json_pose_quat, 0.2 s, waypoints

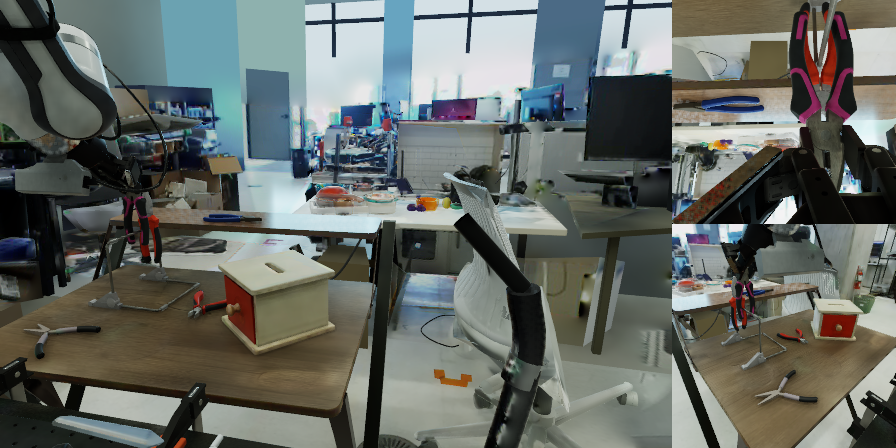R 683 222 226, 77 -3 -64, 1 100 -3, 27. Camera -56 -398 373, 94 25 -25, 26 -97 0
{"arm": {"position": [0.683, 0.222, 0.226], "rotation": [0.426, -0.001, 0.905, -0.017], "gripper": 0.027}}

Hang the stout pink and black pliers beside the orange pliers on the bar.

{"arm": {"position": [0.696, 0.227, 0.191], "rotation": [0.429, 0.000, 0.903, -0.012], "gripper": 0.000}}
